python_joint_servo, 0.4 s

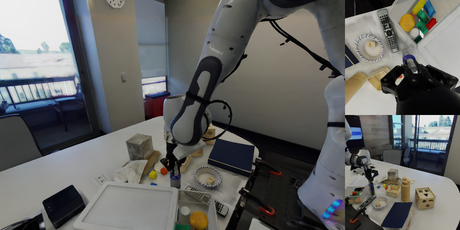R joints 21 30 -5 -134 7 164 23, 486 139 156, -1 0 -100, 24 97 0, 29. Camera 163 539 625, 60 -72 -36, -77 -63 -2
arm.servo_j([0.374, 0.516, -0.079, -2.337, 0.123, 2.862, 0.409])
arm.gripper.move(0.029)

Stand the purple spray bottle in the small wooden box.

arm.servo_j([0.383, 0.450, -0.096, -2.350, 0.111, 2.808, 0.414])
arm.gripper.move(0.000)
